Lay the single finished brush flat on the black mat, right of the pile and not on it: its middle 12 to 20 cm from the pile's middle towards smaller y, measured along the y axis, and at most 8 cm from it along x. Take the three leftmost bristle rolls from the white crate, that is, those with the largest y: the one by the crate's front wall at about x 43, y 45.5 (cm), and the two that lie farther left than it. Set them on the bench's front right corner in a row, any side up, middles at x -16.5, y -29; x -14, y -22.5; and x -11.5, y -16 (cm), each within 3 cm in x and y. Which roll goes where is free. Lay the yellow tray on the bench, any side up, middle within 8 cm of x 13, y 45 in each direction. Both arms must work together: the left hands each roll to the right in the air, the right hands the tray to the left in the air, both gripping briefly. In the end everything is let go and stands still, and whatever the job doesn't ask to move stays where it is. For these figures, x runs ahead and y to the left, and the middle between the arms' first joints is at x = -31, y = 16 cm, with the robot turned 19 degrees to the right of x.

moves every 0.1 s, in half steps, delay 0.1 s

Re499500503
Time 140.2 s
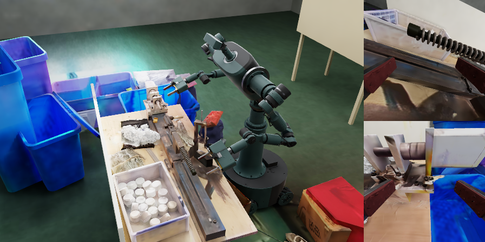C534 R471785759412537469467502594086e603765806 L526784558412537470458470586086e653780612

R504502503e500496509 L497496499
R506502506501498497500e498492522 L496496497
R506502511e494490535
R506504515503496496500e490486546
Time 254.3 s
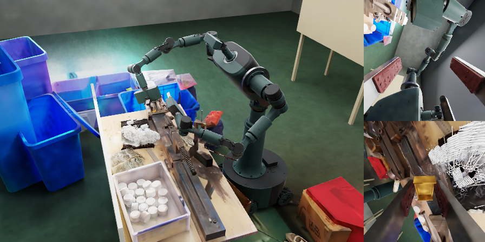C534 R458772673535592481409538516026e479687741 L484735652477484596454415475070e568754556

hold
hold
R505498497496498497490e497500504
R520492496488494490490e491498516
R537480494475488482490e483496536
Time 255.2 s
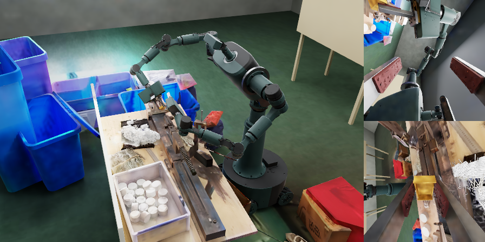C534 R474757669561565454422558479026e473686757 L484735652477484596454415475070e568754556

R541392492441490482490e482492577
R528388497442496485490e486492575
R518396500451500489490e492492565
R511418503464502492490e495494550
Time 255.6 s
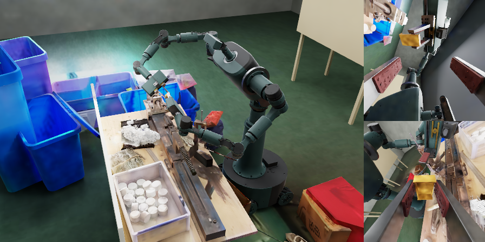C534 R479736668568538437428553455026e470685769 L484735652477484596454415475070e568754556

R505450504478500496490e497496529
R501482502493500499490e498498510
hold
hold
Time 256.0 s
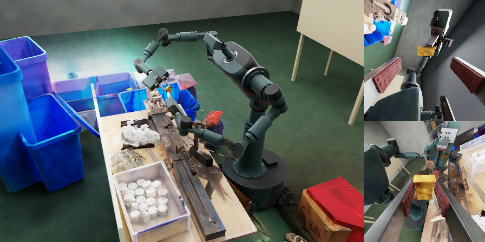C534 R480730668568531433429549450026e470684774 L484735652477484596454415475070e567754557

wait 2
L491494534501502502500e483500523
L478478604504504507500e450496565
L479474619502504508500e445492572
L493484560e476494535
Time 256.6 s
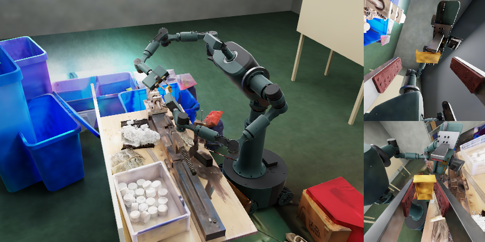C534 R480730668568531433429549450026e470684774 L482732670480482596456414475070e562754564

L499496512
hold
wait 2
L500500500500498500493
L500500500500500500493
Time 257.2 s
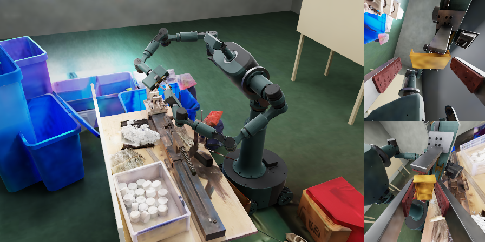C534 R480730668568531433429549450026e470684774 L481731670479482596456414475066e560754567

L500500500500500500485
L500498500500500500485
L500500500500500500485
L498500501500498500485
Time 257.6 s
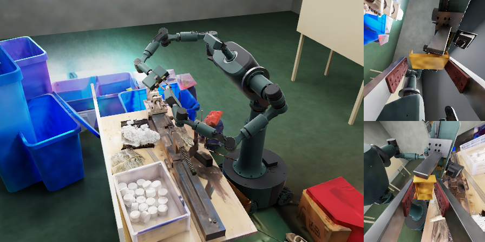C534 R480730668568531434429549450026e470684774 L481731670479482596456414475046e560753567

L500500500500500500485
L499500498500500500485
L500500500500500500493
L500500500500500500493
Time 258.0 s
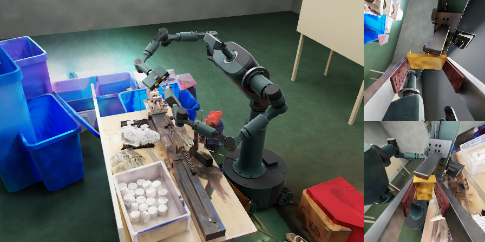C534 R480730668568531434429549450026e470684774 L481731670479482596456414474046e560753567

L500500500500500500493
hold
hold
hold
R500500500500500500525
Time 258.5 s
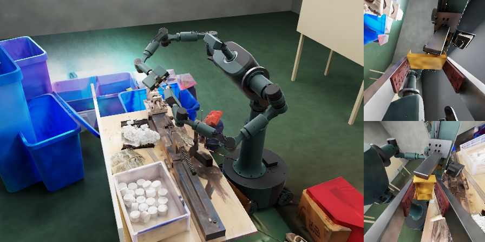C534 R480730668568531434429549450031e470684774 L481731670479482596456414474046e560753567

R500500500500500500525
R498500501500500500513
hold
hold
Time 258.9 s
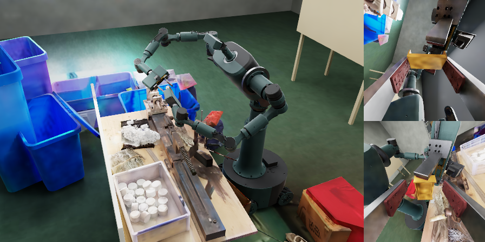C534 R480730668568531434429549450050e470684774 L481731670479482596456414474046e560752565

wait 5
L506500490496502502490e500494491
L523500466486508503490e501476463
L540502429468514503490e506450429
L557508393453518505490e514426402
L567518361441516499490e530408389
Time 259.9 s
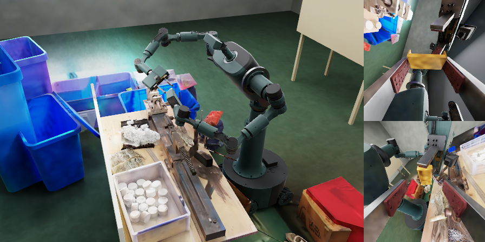C534 R480730668568531434429549450050e470684774 L490732656490503599456410498046e563743553

L571524331433508493490e550396385
L575524307426498489490e568392389
L577522294426488485490e585400403
L573512301435480484490e590414423
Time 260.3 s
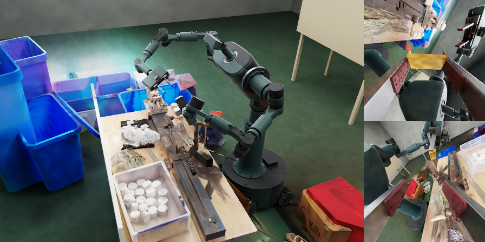C534 R480730668568531434429549450050e470684774 L509739611494559580445431547046e577722531

L568504324445474486490e587432443
L556498366459476487490e571454463
L535498421476486492490e542474480
L512500471492494497490e517490493
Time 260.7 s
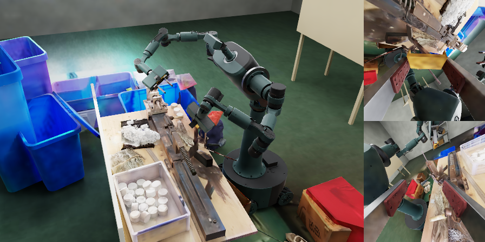C534 R480730668568531434429549450050e470684774 L519739588490578562433449554046e588712522

L502500495
hold
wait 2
L498544488494498494490e498510501
L507658453482496475490e500540504
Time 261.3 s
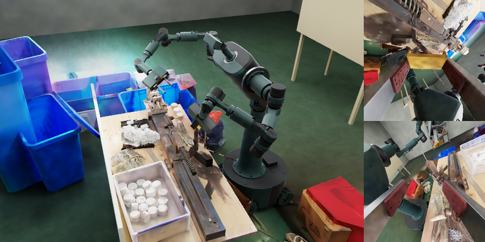C534 R480730668568531434429549450050e470684774 L519742586490579560432450554046e590714522

L546776419468496456490e506570508
L607824407459502445490e514586513
L581688448476504467490e511552508
L592646460481508472490e514542509
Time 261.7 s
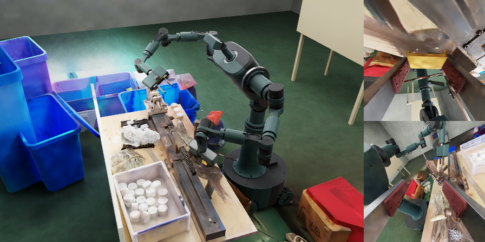C534 R480730668568531434429549450050e470684774 L534796570517590540422487561045e592725524

L593636458482510474490e514540509
L556570482493506486490e509522504
L510514497
hold
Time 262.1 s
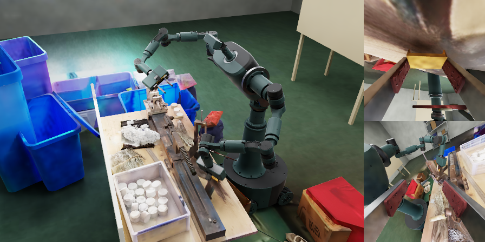C534 R480730668568531434429549450050e470684774 L545813566529590532425500566045e593731525

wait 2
L500504500
L500506500
L500508500
L500508500
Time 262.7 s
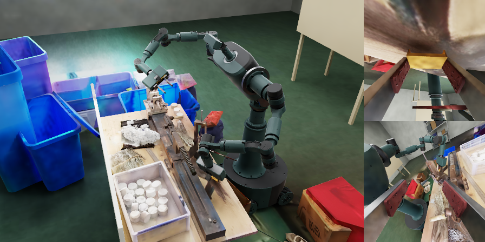C534 R480730668568531434429549450050e470684774 L545813565528591532425500566045e593731525

L500508500
L500508500
L500508500
L500508500
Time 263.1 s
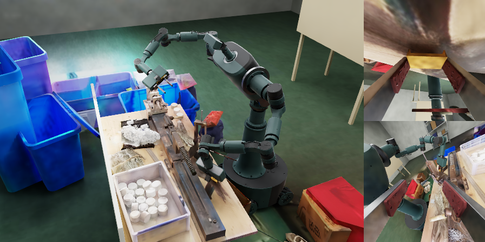C534 R480730668568531434429549450050e470684774 L545814565528591532425500566045e593731525

L500508500
L502508499
L500508500
L501508502
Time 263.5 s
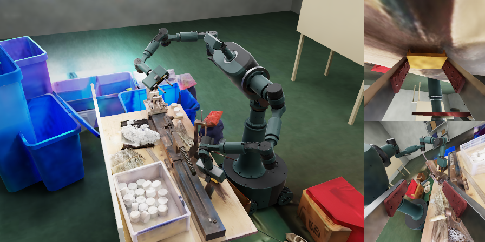C534 R480730668568531434429549450050e470684774 L545816565528591532425500566045e593732525

L501504502499500498522
L500500500499500498522
L500500500500500500511
hold
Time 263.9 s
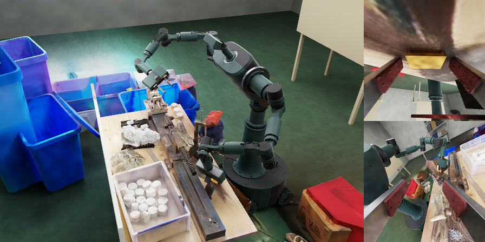C534 R480730668568531434429549450050e470684774 L545817565528591532425500566067e592731525

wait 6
L489474488e496488497
L468412465e486464491
L457366453e481444490
L464386462e485452492
